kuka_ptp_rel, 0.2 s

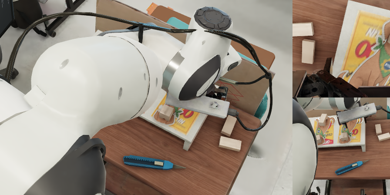R joints -12 26 5 -109 -3 138 -24, 634 -85 136, 3 0 -100, -29 96 -1, 86. Camera 173 -236 962, 43 28 -86, 55 -83 0

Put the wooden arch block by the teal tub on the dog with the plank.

PTP_REL {A1 -1.26, A2 1.08, A3 -0.41, A4 1.95, A5 0.04, A6 -1.11, A7 -1.83}
GRIP(86.1)
